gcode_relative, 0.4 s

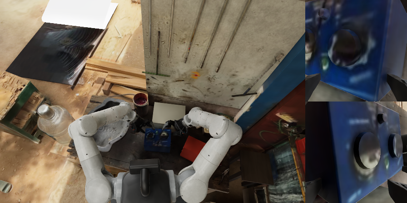R 380 -145 141, -5 66 -75, 22 74 63, 80. L 392 -12 136, -22 -57 -79, 1 81 -59, 80. Camera -99 -34 1329, 52 -1 -86, -4 -100 -1

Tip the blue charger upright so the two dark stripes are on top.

T1 G91 G1 X-0.1 Y-0.4 Z3.2 A-0.1 B0.0 C-1.5 S79.5
T2 G91 G1 X2.3 Y-2.3 Z2.2 A-0.3 B0.2 C-1.3 S79.6
